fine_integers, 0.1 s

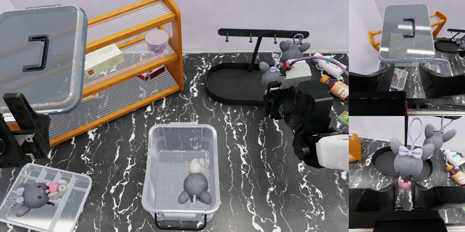R 484 -217 93, 94 15 -31, 17 -99 1, 33. L 226 268 359, 95 9 -28, 9 -100 0, 69. Camera 4 0 705, 56 7 -83, 4 -100 -6
48350,-21730,9297,-24651,-2206,-17900,3315,22636,26772,35880,-24713,-1102,-18438,6942

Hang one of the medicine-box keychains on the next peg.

49249,-21494,11917,-23678,-2527,-18851,0,22617,26750,35898,-24713,-1093,-18445,2895
